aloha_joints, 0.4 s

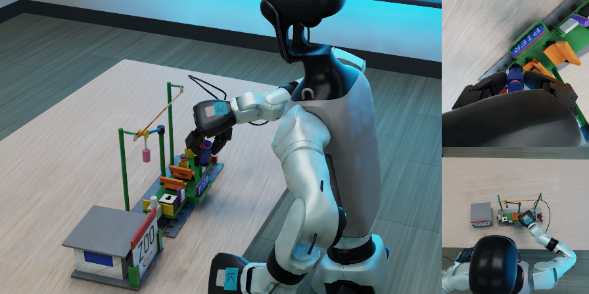R joints -35 -53 48 -24 -61 21 17, 282 -96 113, 23 -11 -97, 62 79 5, 21, tips -11 68 125, -10 96 123, -47 42 56. L joints 43 69 -19 -8 -2 -32 32, 60 184 59, -6 -82 -57, 100 -7 0, 0, tips 8 77 122, 7 83 124, 46 40 54. Camera -291 1056 861, 37 -79 -50, -91 -42 0
[0.753, 1.208, -0.325, -0.146, -0.032, -0.552, 0.550, 0.00, 0.008, 0.077, 0.122, 0.007, 0.083, 0.124, 0.046, 0.040, 0.054, -0.604, -0.933, 0.843, -0.417, -1.065, 0.372, 0.296, 0.22, -0.011, 0.068, 0.125, -0.010, 0.096, 0.123, -0.047, 0.042, 0.056]

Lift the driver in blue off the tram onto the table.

[0.753, 1.208, -0.325, -0.146, -0.032, -0.552, 0.550, 0.00, 0.008, 0.077, 0.122, 0.007, 0.083, 0.124, 0.046, 0.040, 0.054, -0.652, -0.987, 0.906, -0.444, -0.982, 0.103, 0.228, 0.00, -0.011, 0.068, 0.125, -0.010, 0.096, 0.123, -0.047, 0.042, 0.056]
